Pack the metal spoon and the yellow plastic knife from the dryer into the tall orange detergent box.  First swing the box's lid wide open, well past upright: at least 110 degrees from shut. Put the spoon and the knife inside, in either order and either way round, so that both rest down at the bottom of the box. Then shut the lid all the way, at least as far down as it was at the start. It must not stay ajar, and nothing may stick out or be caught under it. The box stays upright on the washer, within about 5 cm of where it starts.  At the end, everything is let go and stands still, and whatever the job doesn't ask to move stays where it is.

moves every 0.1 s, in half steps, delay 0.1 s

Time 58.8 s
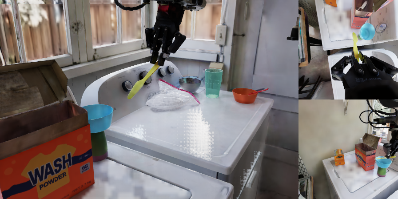C520 R507541434477595481421493561021e577446344

R445444455523450492490
R445446455523450492490
R444448457524450490490
R442450456524450490490
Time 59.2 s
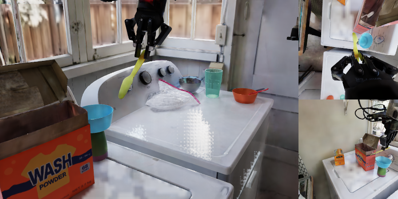C520 R496535427483598486408490538021e577445341

R441452458525450491490
R440452460525450491490
R439452461525450491490
R438450463524450493490
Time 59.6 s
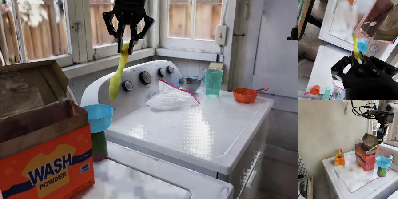C520 R485530419489599493401490512021e575445338

R436452462526450494490
R437452465526450494490
R434456466527450492490
R432458467526450494490
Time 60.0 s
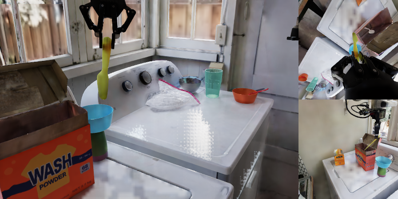C520 R475526412492600501401493485021e573445336

R429464467528450495490
R427470471528450495490
R421478470526452498490
R417484468523454504490
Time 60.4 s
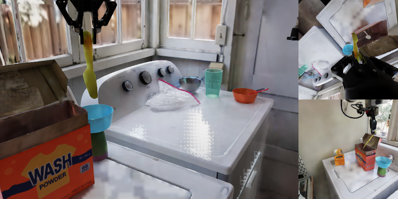C520 R465522404493599510409498459021e571445335

R430486477519464506490
R431490475518466508490
R436492476518468508490
R437494474517468507490
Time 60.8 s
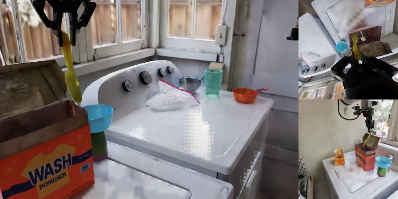C520 R454523398488598514418498443021e569446334

R456494485513478505490
R463494489513480505490
R465492492512482507490
R468492491512484507490
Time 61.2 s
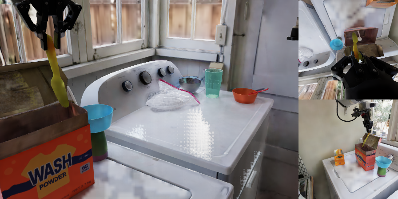C520 R447524394484597516426498433021e567446334

R471494491510486506490
R475494491511488504490
R479492493511488504490
R481492494511490504490
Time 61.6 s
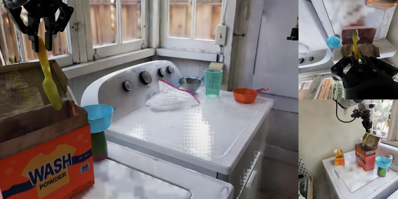C520 R444525392482597516429498429021e566446334

R481492494509490505490
R481492494509490505490
R485490498509492505490
R490490501509494505490
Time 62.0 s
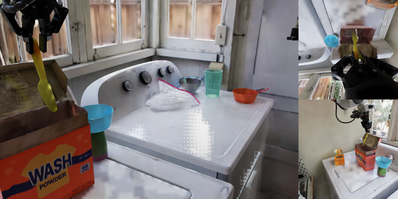C520 R442525390480597517433499426021e565447334

R494488503508498502490
R496488503508498502490
R496488503508498502490
R496488503508498502490
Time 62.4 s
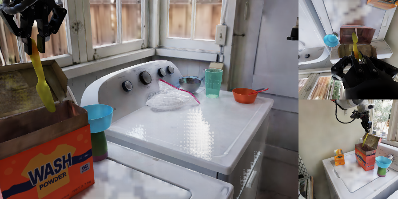C520 R441525390480596517433499425021e565447334

R498488503505500503490
R501490503
R503492502
R505494503
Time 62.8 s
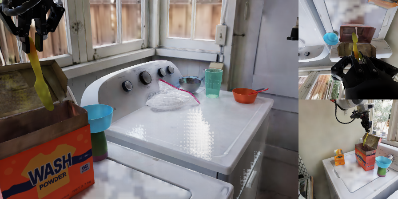C520 R441524390478596519434500425021e565447334

R504496500
R505500498
R504502497
hold
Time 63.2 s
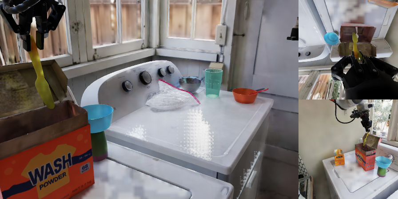C520 R441524391478596520434500425021e566446333

hold
hold
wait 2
R499530502
R499560502
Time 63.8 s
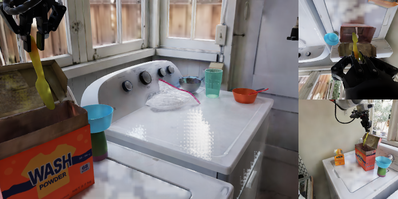C520 R441524390478596520433500425021e566446333

R499558502
R497572501
R495580502
R494584503
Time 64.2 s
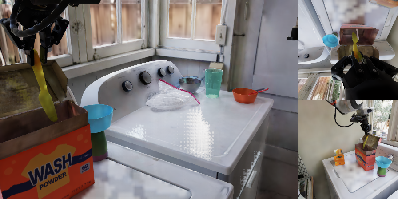C520 R442535390478596520434500425021e564447334

R494592503
R493596505
R493590505
R493592505
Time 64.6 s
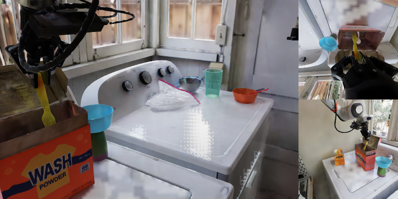C520 R442547390478596520434500425021e561448336

R493594505
R493588505
R491592504
R490590506
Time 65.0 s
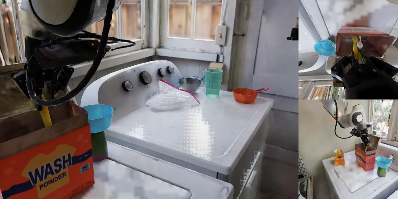C520 R442560390478596520434500425021e557451338

R490584506
R490564506
R492554507
R492546507
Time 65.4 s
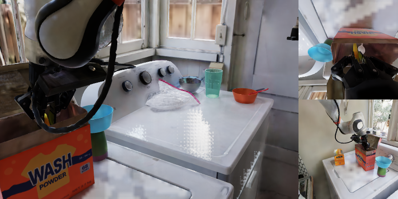C520 R442571390478596519434500425021e553454340

R492542507
R492536507
R492532507
R492528507
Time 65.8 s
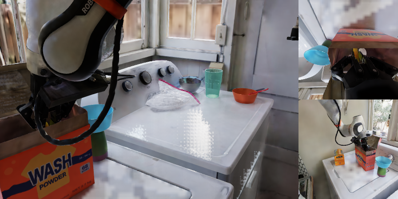C520 R442576390478596519434500425021e550455341

R492526507
R492526507
R493528508
R493524508
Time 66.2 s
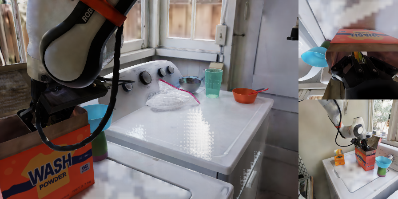C520 R442578390478596519434500425021e549456341

R493520508
R494514506
R493510505
R493508505
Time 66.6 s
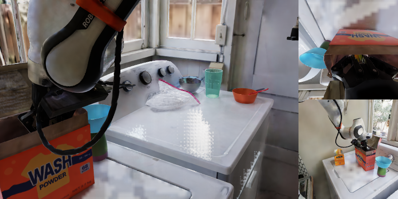C520 R442580390478596519434500425021e548457342

R494508506
R493508508
R493506508
R493502505
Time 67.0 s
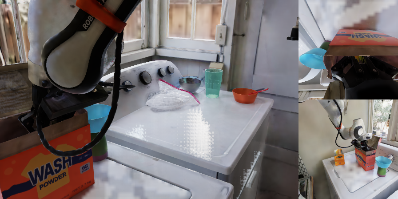C520 R442581390478596519434500425021e548457342

R494500503
R495498502
hold
hold
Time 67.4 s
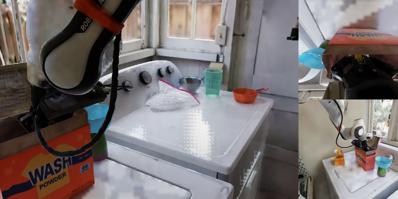C520 R441581391478596520433500425021e547458342

hold
hold
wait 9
R503500499500500500515
R501500498500500500515
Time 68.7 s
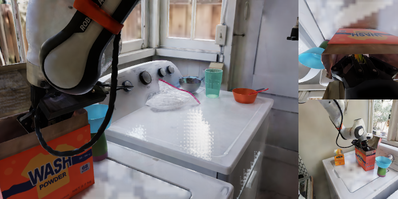C520 R441581391478596520433500425021e547458342

R501500498500500500515
R501500498500500500508
hold
hold
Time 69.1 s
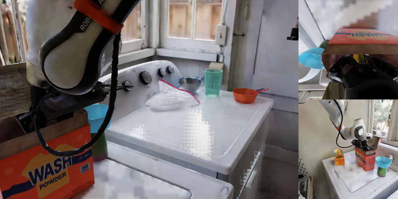C520 R441581390478596520433500425036e548457342

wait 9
R503462499
R503422499
R503386499
R503364499
R498358499498500499500
R493360496495498497500
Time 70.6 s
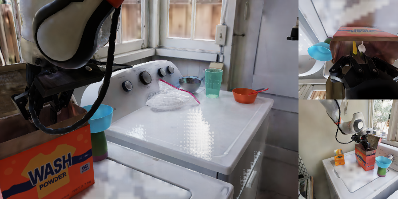C520 R441561390479595522432502427036e555452338

R481364496493496496500
R470366497490494494500
R463366497490494494500
R455368498487494495500
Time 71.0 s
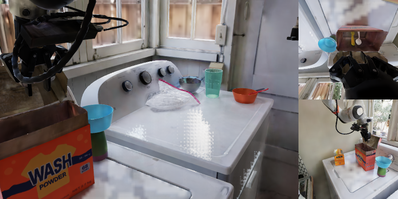C520 R439543390483596520432503427036e559450336

R462410499489494496500
R470452501491494500500
R476488503493494501500
R480508503493494501500
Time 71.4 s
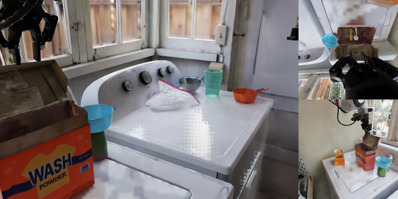C520 R437530389484597518431503427036e559450336

R481510501493494501500
R483508502493494501500
R486502501495494502500
R490500501
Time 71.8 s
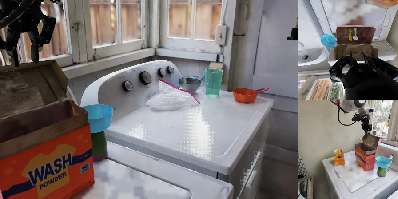C520 R435532390484597516433501426036e557450337

R496498500
hold
hold
hold
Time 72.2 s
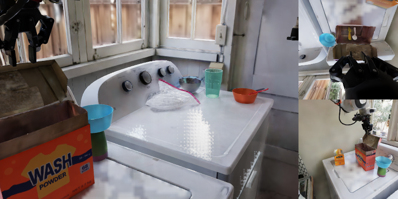C520 R434532390483597515434500425036e556451338

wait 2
R480494519
R458486538503500502500
R437482556
R442488550
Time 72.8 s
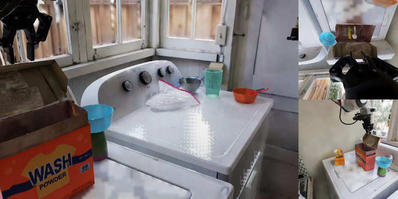C520 R431529392482597515434500425036e554453339

R435498555503500502500
R427502560
R422504566505500503500
R426528564
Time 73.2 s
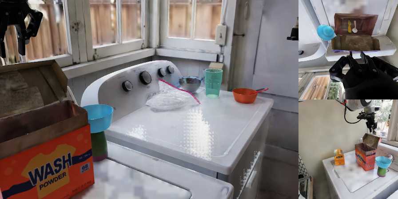C520 R422529401481597516434499425036e546460344

R431554558
R448554544
R478562520504500497500
R501562498
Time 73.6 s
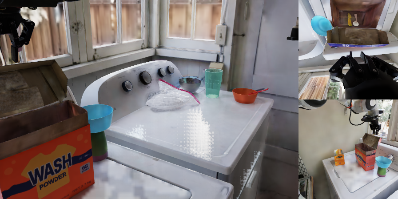C520 R416538405482597515434499425036e540466347

R531536474504500497500
R552514456504500497500
R561494447
R573484438503502499500
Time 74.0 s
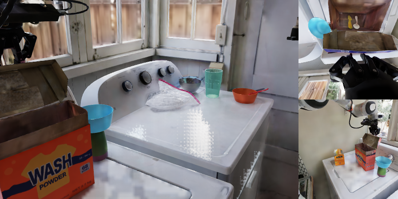C520 R420542402484598513435499424036e541464347

R584484432
R582490436503504502500
R583506434505506503500
R585522433505506503500
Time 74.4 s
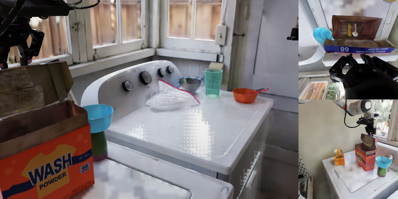C520 R428540393485598513435500424036e549457342

R578528438505506503500
R574540445505504503500
R565544454504504505500
R558546461506504506500
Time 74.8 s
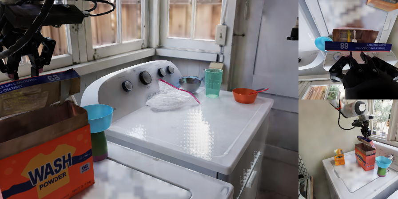C520 R438546385485598512435500424036e556451338

R547538469506504506500
R537534475505504503500
R529528482505504503500
R521524487505504503500
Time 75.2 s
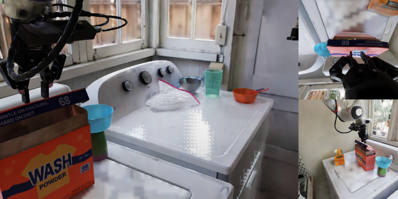C520 R443552382486598512435500424036e559450336

R515520490507504504500
R512516491507504504500
R511514492507504504500
R511514492504504505500
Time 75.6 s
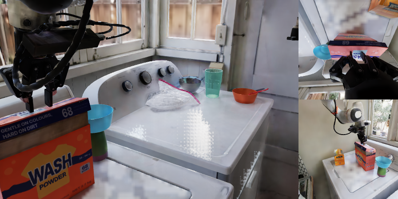C520 R444555380486598511435500424036e559450336

R511514492504504505500
R508510493504504505500
R506506497506504506500
R504500497506504506500
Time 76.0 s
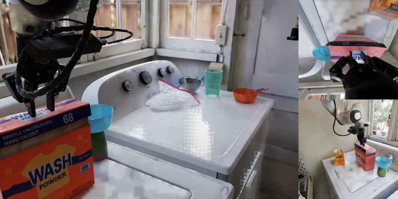C520 R445557380486598511435500424036e559450336

R504498497506504506500
R504498497505504503500
R504498497505504503500
R504496497505504503500
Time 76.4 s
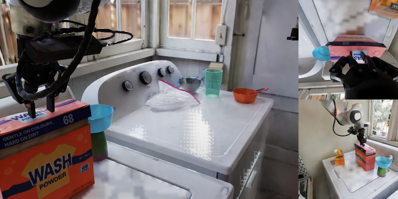C520 R445557380486598512434500425036e559449336

R505496498
R504496500
R503498502
R502500505
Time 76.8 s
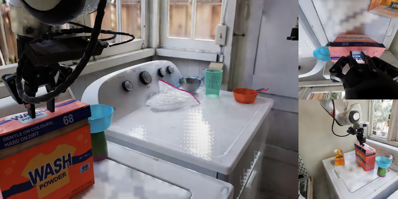C520 R445557379485598514434500425036e560449335

R500502504
hold
hold
hold
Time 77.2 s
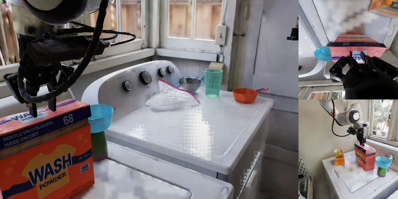C520 R446557379485598514433500425036e560449335

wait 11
R497504501
R497510501
R497510501
R497514501
R499516502
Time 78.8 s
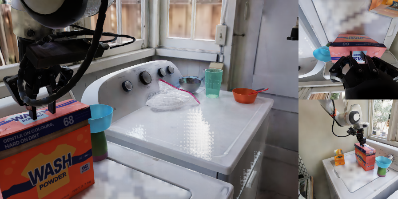C520 R445558379485598514434500425036e559449335

R500512500
R500514500
R502514501
R503518499
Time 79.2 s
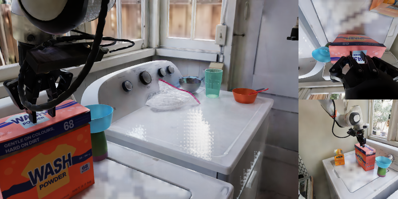C520 R445560380485598514434500425036e559450336

R503520499
R503518499
R500500500
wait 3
R503470499500500500540
